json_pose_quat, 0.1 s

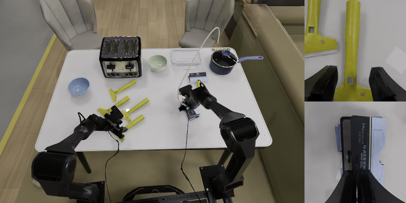R 393 -219 72, 25 -6 -97, 34 -93 14, 0. L 303 157 72, 29 -46 -84, -83 -56 1, 34. Camera -86 27 906, 54 -4 -84, -6 -100 0
{"right": {"position": [0.393, -0.219, 0.072], "rotation": [0.050, 0.975, 0.182, 0.117], "gripper": 0.000}, "left": {"position": [0.303, 0.157, 0.072], "rotation": [0.138, 0.847, -0.450, 0.247], "gripper": 0.034}}

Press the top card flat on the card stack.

{"right": {"position": [0.401, -0.202, 0.062], "rotation": [0.002, 0.979, 0.168, 0.112]}, "left": {"position": [0.306, 0.157, 0.074], "rotation": [0.135, 0.845, -0.454, 0.248], "gripper": 0.035}}
